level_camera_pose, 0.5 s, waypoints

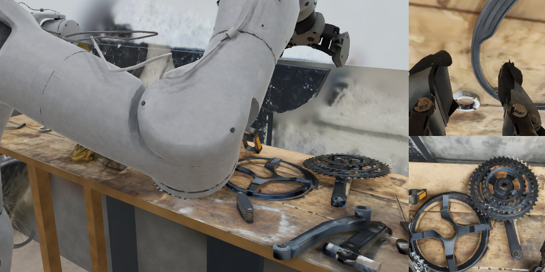R 211 93 756, 44 61 66, 84 -3 -54, 120. L -428 322 1182, 0 100 0, 90 0 -43, 38. Camera 360, 0 32 95, 100 0 0
R553523439544561566584497446120 L393581545500600500590500457038

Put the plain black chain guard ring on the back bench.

L393588545500600499590500456038
